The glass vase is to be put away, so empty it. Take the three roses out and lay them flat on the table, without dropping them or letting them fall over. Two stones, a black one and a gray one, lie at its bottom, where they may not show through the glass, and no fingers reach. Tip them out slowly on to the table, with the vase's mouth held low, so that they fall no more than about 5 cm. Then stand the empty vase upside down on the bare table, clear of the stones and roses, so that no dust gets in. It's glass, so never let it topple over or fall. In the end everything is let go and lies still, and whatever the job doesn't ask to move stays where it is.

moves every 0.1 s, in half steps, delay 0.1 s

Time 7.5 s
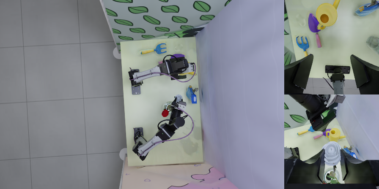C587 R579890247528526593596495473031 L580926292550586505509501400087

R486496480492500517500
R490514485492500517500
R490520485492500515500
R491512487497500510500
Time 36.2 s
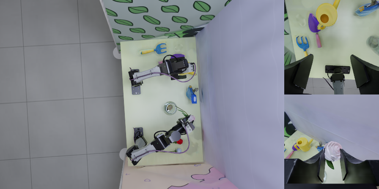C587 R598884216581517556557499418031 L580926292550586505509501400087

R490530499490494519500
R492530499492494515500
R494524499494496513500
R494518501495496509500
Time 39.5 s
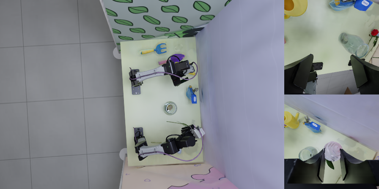C587 R604904199568558544554501416031 L582935274543586473527459413087

R490698461464504554500 L508506396423478523500
R493686453462506550500 L505504402422480527500
R498678451463506546500 L503502406424480532500
R504682450461506546500 L502498412424480534500
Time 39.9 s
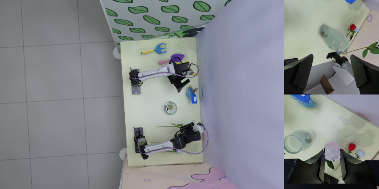C587 R601935195546583533553504416031 L582940261536578449544438435087

R506688450461504546500 L500496415425482538500
R506684450461502544500 L499496421427482542500
R502682448461502544500 L498494425427484544500
R487678442461500546500 L498496431428484548500
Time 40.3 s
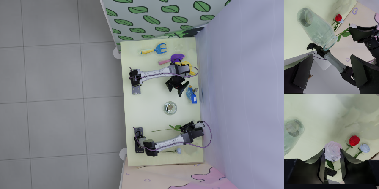C587 R601963189521596517551504414031 L581943251528565429562431462087

R469676438462498548500 L497496437428486552500
R462652445467496539500 L498496445429488554500
R463626453474496529500 L498494449431490557500
R474590467482496516500 L495494457433492559500
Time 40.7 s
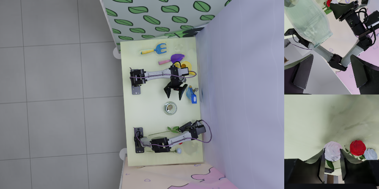C587 R599989183499600504551504414031 L580946243521548415581442487087

R483570476487498509500 L494494461435492561500
R484546478487498507500 L493494471434494565500
R480532480489500507500 L492492479436496567500
R476522479489500509530 L491490487440498566500
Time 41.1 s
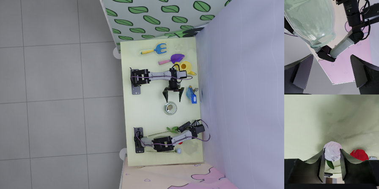C587 R600997182498600502552502415031 L579949237514529405594467504087

R470520478489500511530 L489488491442500564500
R468518478489500511519 L493484495457500545500
R468518478488500513500 L496482498469502529500
R468500478489500509500 L498480500478500516500
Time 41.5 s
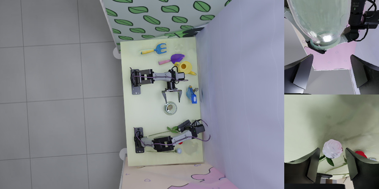C587 R600998182499600502552502415060 L578951236510513401599493510087

R468484478491500505500 L498482498483502510500
R469440472496506496500 L496486498485502510500
R468398466502510484500 L494488497487502511500
R460368449504528478500 L494488497487502511500
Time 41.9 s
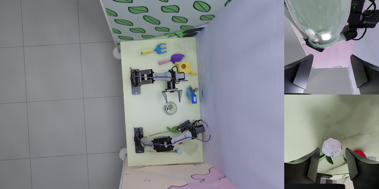C587 R601995181503600503551501414060 L578950236510510401599495510087

R447364434502542480500 L492488499487502511500
R430384422503558488500 L492488499487502509500
R423402419505566493500 L492488499487502509500
R419410420505572493508 L492490499487502509500
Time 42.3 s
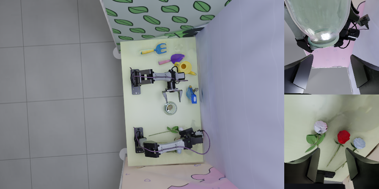C587 R601972171525597505533497406060 L579950236511510401599496510087

R420410426505572491508 L492490497487502509500
R428430445505560494507 L492490497487502509500
R438448461502548498500 L492490497487502509500
R452474478500530504500 L492490499487502509500
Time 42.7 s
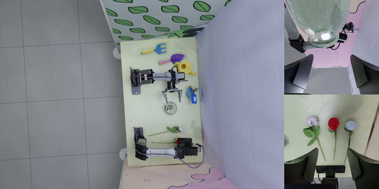C587 R594958160536593501501501400069 L579950236511510401599495510087

R463488488497518506500 L492488499487502509500
R469496490497512508500 L490488499487502509500
R473496491495510506500 L492488499487502509500
R473496491495510506500 L492488497487502509500
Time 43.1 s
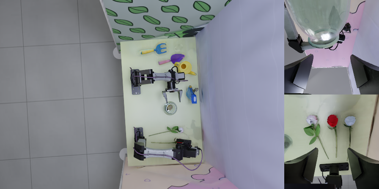C587 R592956159536593500494502400069 L579950236511510401599495510087

R475496491495508506500 L492488499487502509500
R475496491495508506500 L492488499487502509500
R475496491495508506500 L490488499489502509500
R475496491495508506500 L490488499489502509500
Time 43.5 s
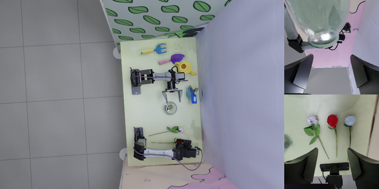C587 R592956159536593500493502400069 L579950236511510401599495510087

R475496491495508506500 L490488499489502509500
R475496491495508506500 L490488499489502509500
R475496491495506506500 L490488497489502509500
R477494491496506504500 L490488497489502511500
R483496494496504504500 L490488497489502511500
R487498494 L490488499487502509500
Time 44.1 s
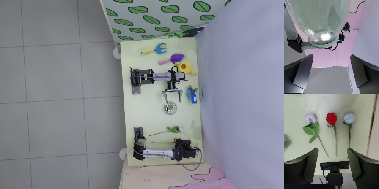C587 R590955159535594499492502400069 L579950236511510401599495510087

R491500495 L490488499489502509500
R492500497 L490488497489502509500
R492500497 L492486497487502509500
R492500497 L492486499487502509500
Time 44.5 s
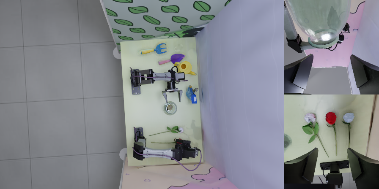C587 R590955158534594498491501400069 L579950236511510401599496510087

R492500497 L490486499489502507500
R492500497 L490486497489502507500
R492500497 L490486497489502507500
R494500497 L490486499489502507500
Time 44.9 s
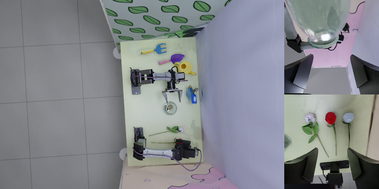C587 R590955158534594497491501400069 L579950236511510401599497510087

R494500499 L490486499489502507500
L488486497489502507500
L488486499489502507500
L488486499489502507500
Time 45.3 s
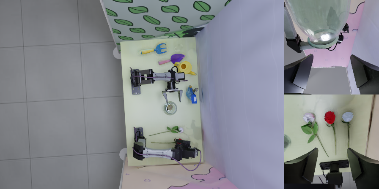C587 R589955158534594497490500400069 L579951236511510401599497511087

L490484499487502505500
L490484499489502505500
L486494482491508505500
L484506468495514506500
L481510456495520506500
L481516454495520507500
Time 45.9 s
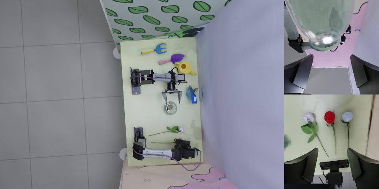C587 R589955158534594496490500401069 L578951233506509401600496506087

L485520458495518509500
L486518462495516509500
L486518466497514510500
L488518468497514510500
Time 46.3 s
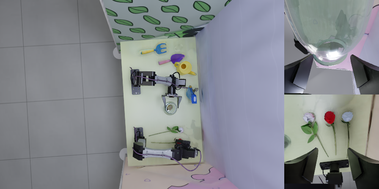C587 R589955158534594496490500401069 L575953226496509401600496496087

L490512481497510510500
L495510489497506510500
L498504498497502508460
L496498498497502508460
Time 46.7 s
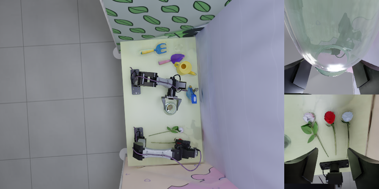C587 R589955158534594496490500401069 L574955223492509401600497492080

L496498498497502508460
L496498498497502508460
L496498498497502506460
L496498498497502506490
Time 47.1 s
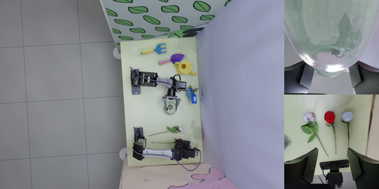C587 R589955158534594496490500401069 L574955223492509401600497492072

L496498498497502506490
L496498498497502506490
L496482498493502507490
L496466498489504507490
L496440498489504507490
L494414499490504503490
L494400499490504503490
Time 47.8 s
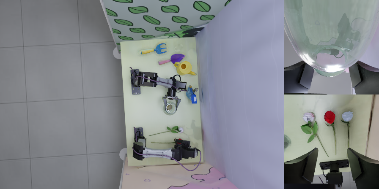C587 R589955158534594496490500401069 L575955223492511401600500492072

L494386501486504500490
L492394503480506498490
L487410505478506497490
L485424504478506499490
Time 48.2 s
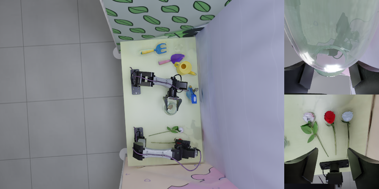C587 R589955158534594496490500401069 L576950222493515401600502493072

L485428504478506497490
L487428505476506495490
L487426505475506493490
L487426505475506491490
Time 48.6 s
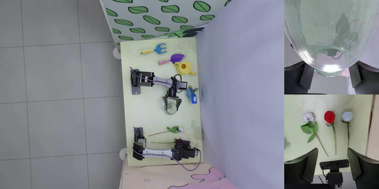C587 R589955158534594496490500401069 L576950222493515401600505493072

L489426505475506491490
L489426505475506491490
L479418504474508479490
L471412503474510467490
L460414495470514448490
L453418491468520432490
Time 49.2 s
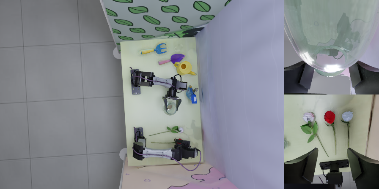C587 R589955158534594496490500401069 L575950222492515401600500492072

L447432488465524419490
L445446488464526409490
L445462488461526403490
L445476488459528401490
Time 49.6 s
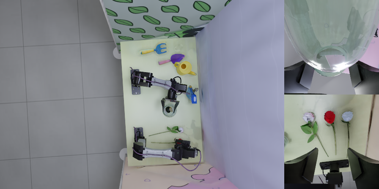C587 R589955158534594496490500401069 L569949219487515402594472483072

L447498488457528398490
L449514488455528400490
L453534487451530400490
L455542487449530398490
